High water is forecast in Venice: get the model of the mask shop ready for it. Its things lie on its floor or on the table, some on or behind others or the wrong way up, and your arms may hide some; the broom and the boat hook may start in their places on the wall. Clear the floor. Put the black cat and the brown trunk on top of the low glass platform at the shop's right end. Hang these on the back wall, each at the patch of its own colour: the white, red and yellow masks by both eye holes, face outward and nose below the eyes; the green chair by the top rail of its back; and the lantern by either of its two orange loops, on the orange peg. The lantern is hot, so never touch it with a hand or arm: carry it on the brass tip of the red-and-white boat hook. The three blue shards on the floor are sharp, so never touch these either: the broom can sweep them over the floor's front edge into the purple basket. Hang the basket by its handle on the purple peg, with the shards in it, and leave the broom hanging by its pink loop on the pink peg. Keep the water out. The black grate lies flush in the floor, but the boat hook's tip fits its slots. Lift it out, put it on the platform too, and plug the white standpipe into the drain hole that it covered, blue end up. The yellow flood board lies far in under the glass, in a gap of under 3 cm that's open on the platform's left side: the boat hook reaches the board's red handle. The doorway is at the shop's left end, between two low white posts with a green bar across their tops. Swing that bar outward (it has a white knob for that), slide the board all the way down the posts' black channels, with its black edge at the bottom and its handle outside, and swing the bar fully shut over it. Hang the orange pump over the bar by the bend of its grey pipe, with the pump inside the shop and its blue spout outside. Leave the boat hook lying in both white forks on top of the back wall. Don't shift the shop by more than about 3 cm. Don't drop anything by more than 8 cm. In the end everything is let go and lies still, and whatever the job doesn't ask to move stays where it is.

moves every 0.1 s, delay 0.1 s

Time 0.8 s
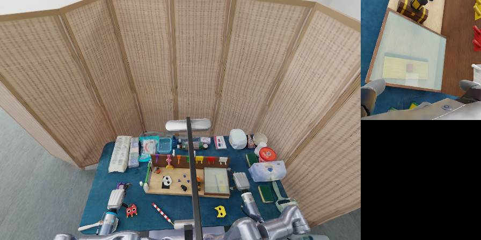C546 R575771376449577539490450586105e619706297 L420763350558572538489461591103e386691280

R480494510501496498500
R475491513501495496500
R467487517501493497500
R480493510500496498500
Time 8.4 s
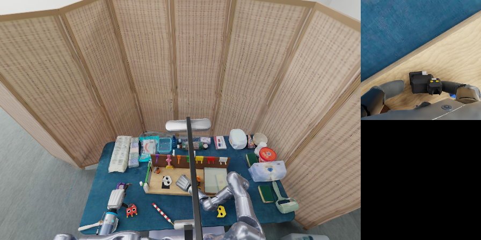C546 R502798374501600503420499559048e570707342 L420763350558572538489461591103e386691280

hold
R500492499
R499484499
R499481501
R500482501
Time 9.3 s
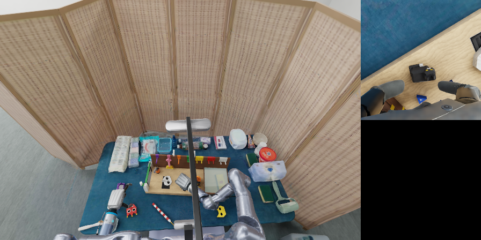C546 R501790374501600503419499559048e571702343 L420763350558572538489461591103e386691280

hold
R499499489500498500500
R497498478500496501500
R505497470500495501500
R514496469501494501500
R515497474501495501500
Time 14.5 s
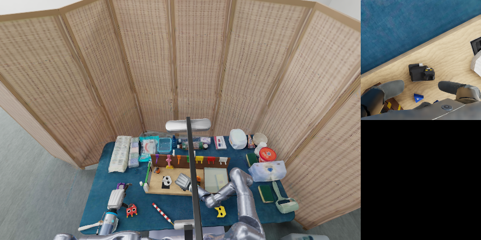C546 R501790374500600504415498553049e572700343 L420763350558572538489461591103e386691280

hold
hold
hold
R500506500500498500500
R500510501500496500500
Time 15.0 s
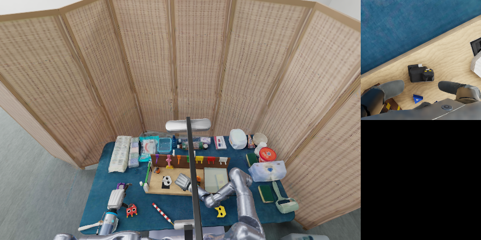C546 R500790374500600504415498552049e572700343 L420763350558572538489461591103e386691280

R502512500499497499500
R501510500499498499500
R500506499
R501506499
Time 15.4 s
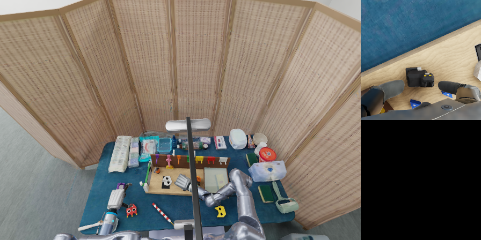C546 R500794374501600504413499549049e572702343 L420763350558572538489461591103e386691280

R501507499
R501509500
R501508500500499500500
R501505499
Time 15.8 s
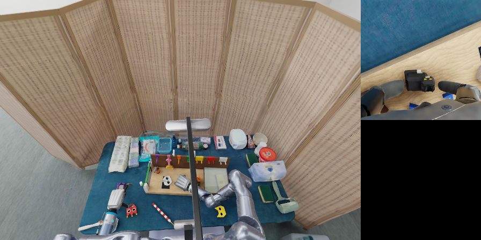C546 R500796374501600504413499549049e572704342 L420763350558572538489461591103e386691280

R501502499
hold
hold
R501501500500500500460
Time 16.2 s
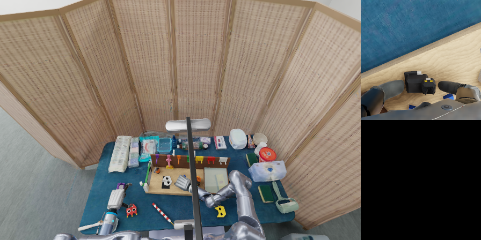C546 R500797374501600504412499548049e572704342 L420763350558572538489461591103e386691280

R501501500500500500460
R501501499500500500467
R500500499500500500467
R500500500500500500467
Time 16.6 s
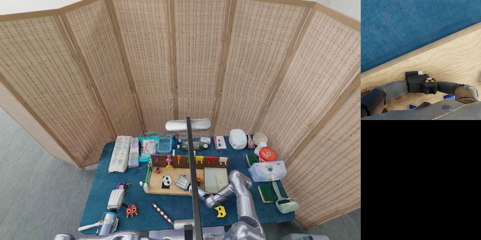C546 R500797374501600504412499548038e572704342 L420763350558572538489461591103e386691280

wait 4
R500493500
R500485500
R500474500501499500490
R499466499501497500490
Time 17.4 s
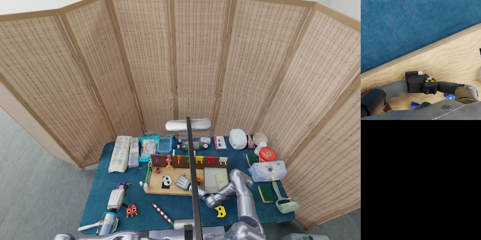C546 R501794374501600503412500548038e574700342 L420763350558572538489461591103e386691280

R508459490502493501490
R517454482503490500490
R526467483502492500490
R529480487502494500490
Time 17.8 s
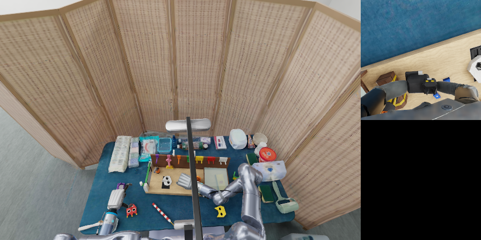C546 R505777369500600506408497538038e582687341 L420763350558572538489461591103e386691280

R533486488501495499490
R521490492501496500490
R524493495
R530493493500498499490
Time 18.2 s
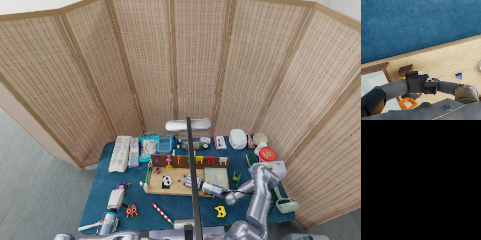C546 R516772365499600507406497533038e594679335 L420763350558572538489461591103e386691280

R536493494500497499490
R525495496
R527497499
R531497498
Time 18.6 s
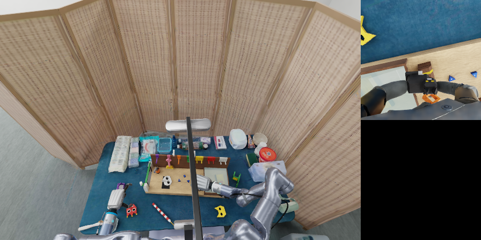C546 R528770363498600506405497530037e603675327 L420763350558572538489461591103e386691280

R539498499501499498470
R527498499501499498473
R527500501501500499473
R532501500499500500473
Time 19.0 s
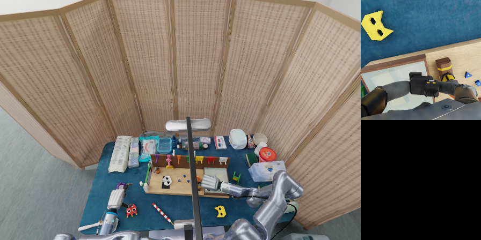C546 R540769362499600505405497530032e607670321 L420763350558572538489461591103e386691280

R539502502
R526500501501500499490
R526503502500501500490
R531506503499501500490
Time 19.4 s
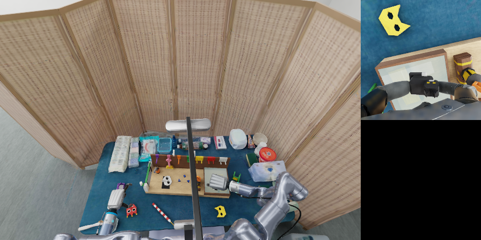C546 R552770363499600504405498531032e608669318 L420763350558572538489461591103e386691280

R537509504499502499490
R523505502
R518509503
R516513504499500500490
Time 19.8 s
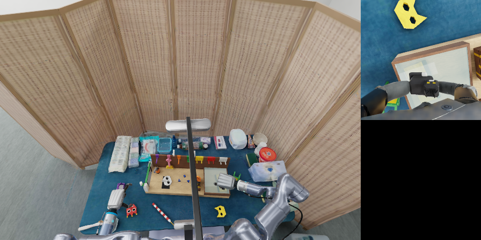C546 R564773364499600502406499533032e610671318 L420763350558572538489461591103e386691280

R517514504
R512510504
R508507502500501500490
R504507501
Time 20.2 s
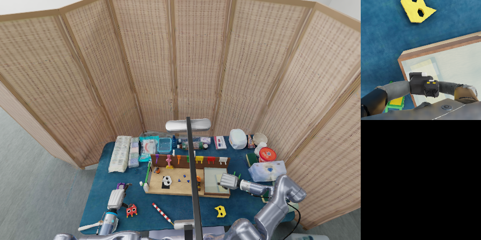C546 R569778366500600501406499534032e610676319 L420763350558572538489461591103e386691280

R502508501
R502508502
R502507502
R501506501
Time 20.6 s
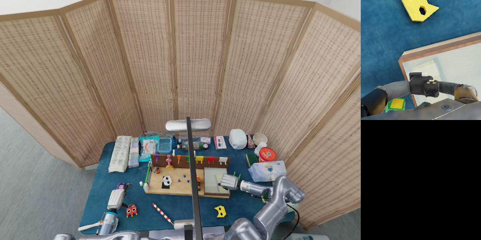C546 R570781367500600501406500534032e611679319 L420763350558572538489461591103e386691280

R501506501
R501505501
R501502501
hold
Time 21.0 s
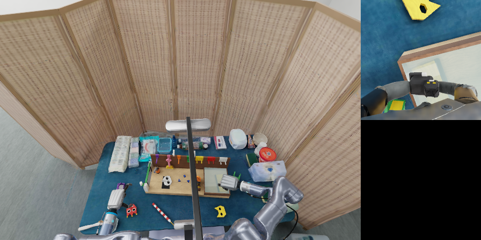C546 R571783367500600501406500534032e610681320 L420763350558572538489461591103e386691280

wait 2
R501500501497499500490
R502501500493499499490
R501499501492499497490
R502497501491499497490
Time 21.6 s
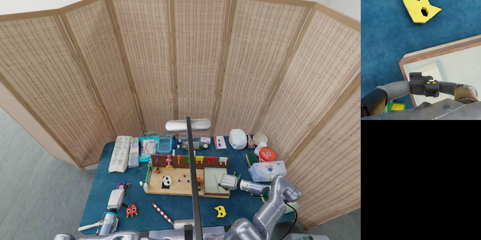C546 R571783367500600494406502534032e609680322 L420763350558572538489461591103e386691280

R502500501492499497490
R503505502494498497490
R502505501497499499490
hold
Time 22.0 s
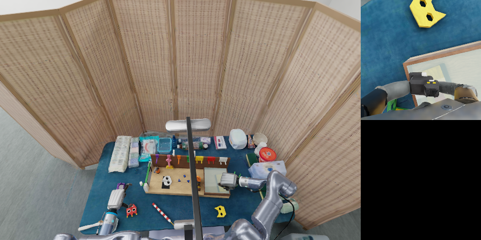C546 R572784367504598483406509533032e605677325 L420763350558572538489461591103e386691280

hold
hold
hold
R500504500500500498490
R501507500500500496490
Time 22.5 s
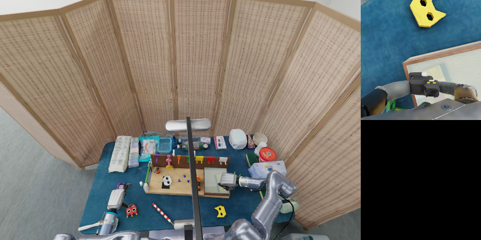C546 R572784367504598483406510533032e605678326 L420763350558572538489461591103e386691280

R499509500
R499508501
R499507501
R500507501
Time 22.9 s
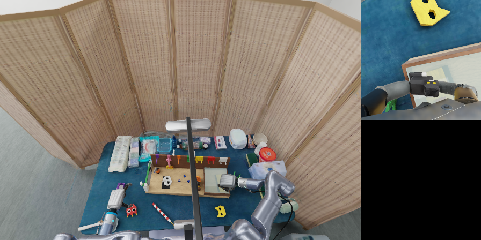C546 R572788367507598483406513532032e604679326 L420763350558572538489461591103e386691280

R499507501
R500507501
R500505501
R501503501
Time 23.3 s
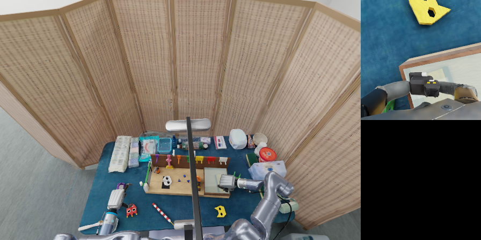C546 R572790367507598483406512532032e605681327 L420763350558572538489461591103e386691280

R501503500
R501503499
R501503499
R501503499499500499523
R501503499499500499523
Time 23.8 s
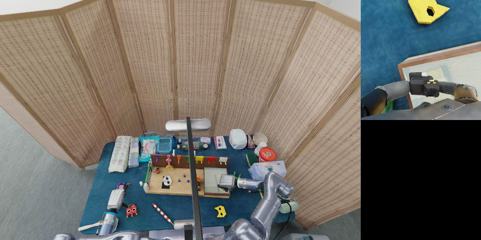C546 R572790367506598483406512532032e605682327 L420763350558572538489461591103e386691280

R502503499500501499515
R501501499500500500505
hold
hold
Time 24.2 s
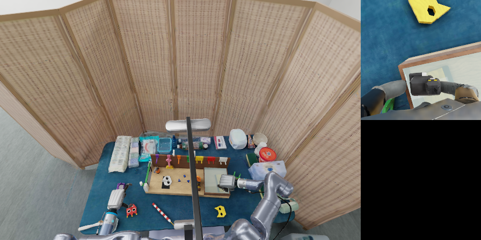C546 R572791367507598483406512533041e605682327 L420763350558572538489461591103e386691280

hold
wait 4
R499490501
R499480503
R492472505
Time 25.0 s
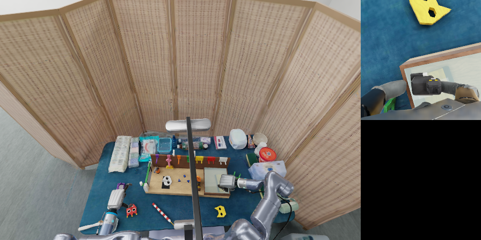C546 R572789367507598482406513533042e604680327 L420763350558572538489461591103e386691280

R485471503502499500500
R475476500
R469481499502499500500
R465483498502498501500
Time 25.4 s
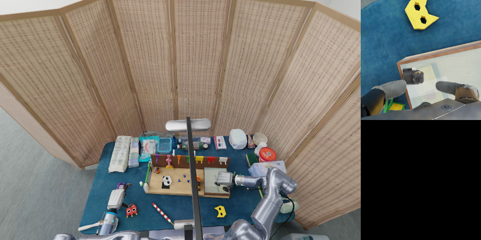C546 R565779367508598484406513532042e602670326 L420763350558572538489461591103e386691280

R479489500
R479491500
R472490498502500499500
R462487497502498501500
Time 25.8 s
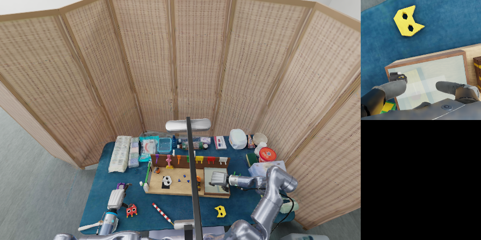C546 R555775366509599486406513530042e601666325 L420763350558572538489461591103e386691280

R476491498
R477492500501500501507
R470492500502500500507
R461490499501500502505
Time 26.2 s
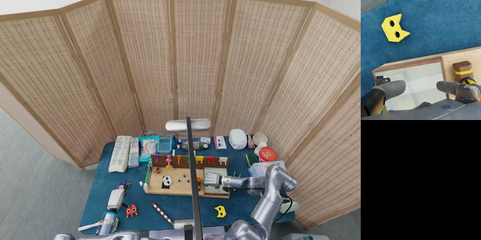C546 R544772364509599489405512529045e599664326 L420763350558572538489461591103e386691280

R474494499
R474497501500501502513
R468498504501501501513
R460496503499502503508
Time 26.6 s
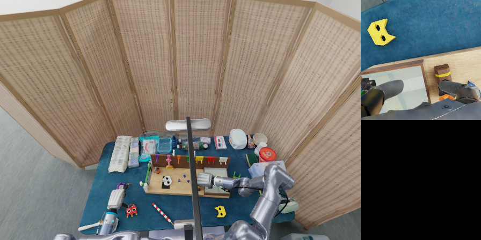C546 R532771364509599490405511529053e597665328 L420763350558572538489461591103e386691280

R474497502499502503500
R476501506499503503516
R471505512500504503516
R465506514500505504509
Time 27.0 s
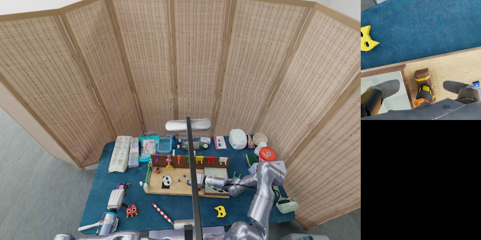C546 R520771365506599489405509531065e591668333 L420763350558572538489461591103e386691280

R478504510499504502500
R480505511499504502511
R475509516499505503511
R469510517499505503506
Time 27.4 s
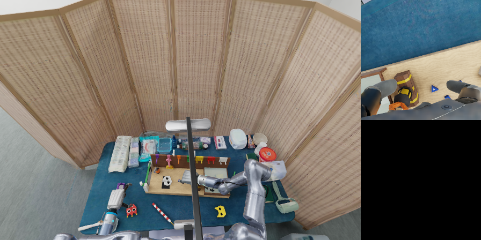C546 R509774369502599487407507536074e581672339 L420763350558572538489461591103e386691280

R479506513500504502500
R479506513500504502505
R475510516499505502505
R469511517499505503500
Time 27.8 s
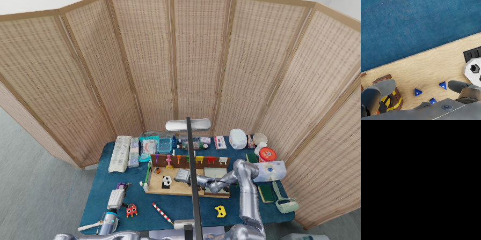C546 R499778374499599485409505542076e571677343 L420763350558572538489461591103e386691280

R479506512500504503500
R479507511500504502500
R473510515499505502500
R469511516499505503500
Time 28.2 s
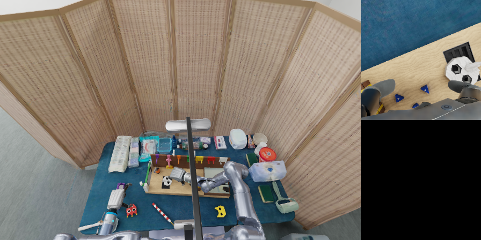C546 R489783378495599484412503547077e562682345 L420763350558572538489461591103e386691280

R480507510499503502500
R483506508499503502500
R482507510500504502500
R482507509500504502500
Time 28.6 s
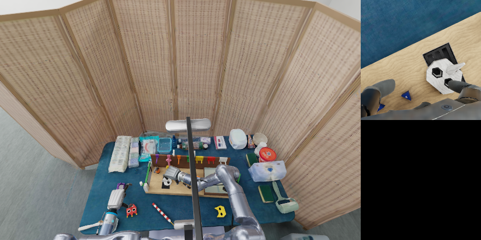C546 R481786382493598482414503550077e554687345 L420763350558572538489461591103e386691280

R485506508499503502500
R489503507
R492503505500502502500
R494503505500503502500
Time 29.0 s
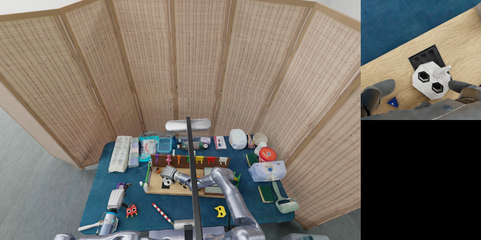C546 R475790384490598482416502553077e549692344 L420763350558572538489461591103e386691280

R495503505500503501500
R495502506
R495503505500502501500
R495504505500503502500
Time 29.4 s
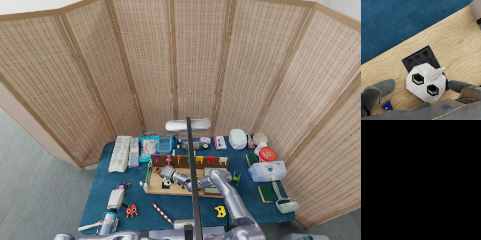C546 R473792385489598481417501556077e546694344 L420763350558572538489461591103e386691280

R496501504
R498499503
R499497503
R499497503
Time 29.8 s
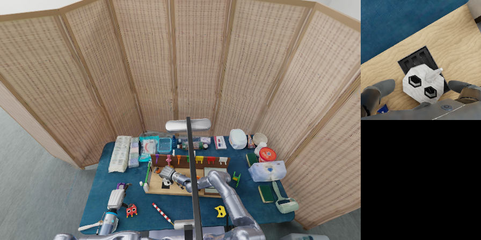C546 R472793385488597481418501557077e545696343 L420763350558572538489461591103e386691280

R499498502
R499498502
R499498502
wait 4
R501505502499500500500
R502510503
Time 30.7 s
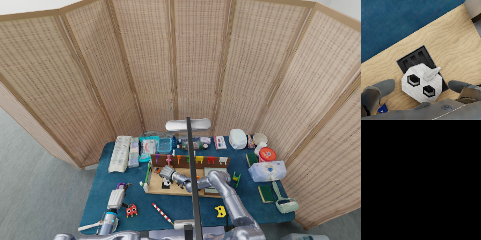C546 R471793386487597481418500558077e545696343 L420763350558572538489461591103e386691280

R503513502499499499500
R502510500
R502507501
R502508501
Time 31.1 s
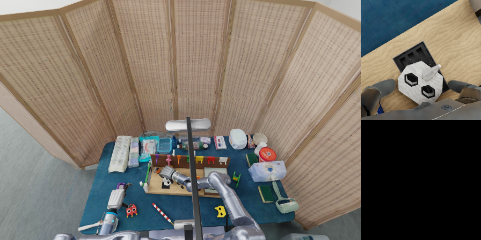C546 R472796387487597481418501557077e546700343 L420763350558572538489461591103e386691280

R502509500
R501506499
R501505500
R501505501
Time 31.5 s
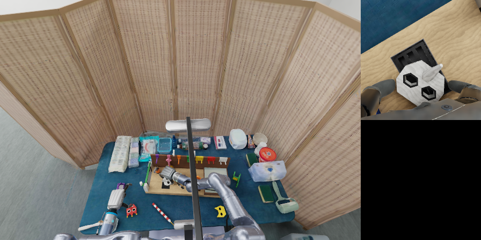C546 R472798388487597481418501557077e546703342 L420763350558572538489461591103e386691280

R502504499
R501502498
R501502499
R501502499
R501502498499500500460
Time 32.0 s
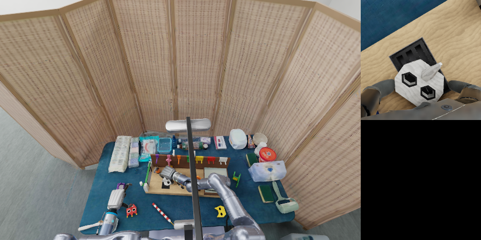C546 R472799388487597481418500557077e546704342 L420763350558572538489461591103e386691280

R501502498499500500460
R500501499499500500460
R500501499500500500460
R500501499500500500460
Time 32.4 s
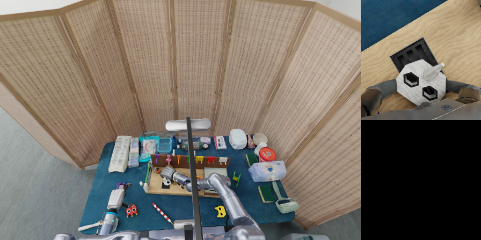C546 R472799388487597480418501557067e547704342 L420763350558572538489461591103e386691280

hold
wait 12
R501495498
R501488497
R502479497
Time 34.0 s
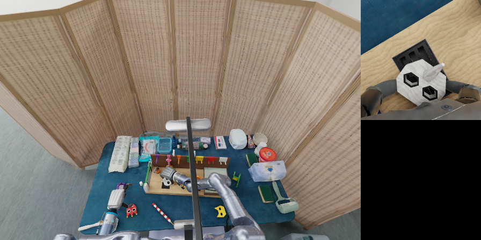C546 R473798387487597479418501557067e547702343 L420763350558572538489461591103e386691280

R503473496
R505471495503497498490
R507469497505495496490
R515462502508492495490
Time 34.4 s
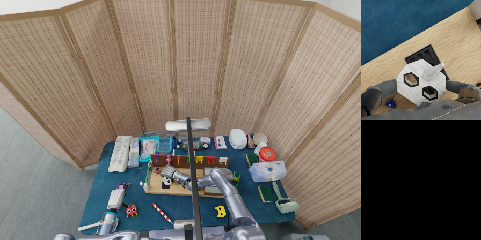C546 R475788385490598481416502555067e548690344 L420763350558572538489461591103e386691280

R523455506511490493490
R530453510512490492490
R532454511512489492490
R536457511512489492490
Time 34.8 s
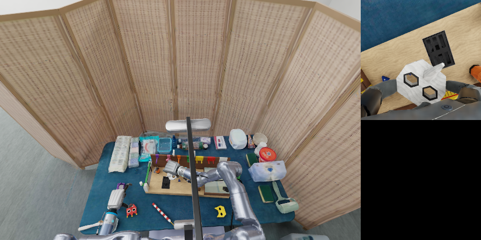C546 R484770387501600496410502543067e556673343 L420763350558572538489461591103e386691280

R538460510513489492490
R538463508513489492490
R539465507513489492490
R540470506514490491490
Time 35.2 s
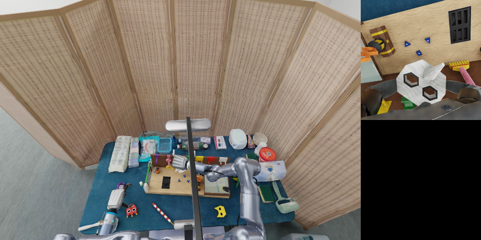C546 R500755392511598515404506528067e571661338 L420763350558572538489461591103e386691280

R540474505514490491490
R537480502513491492490
R536483502513492492490
R524489500509494494490
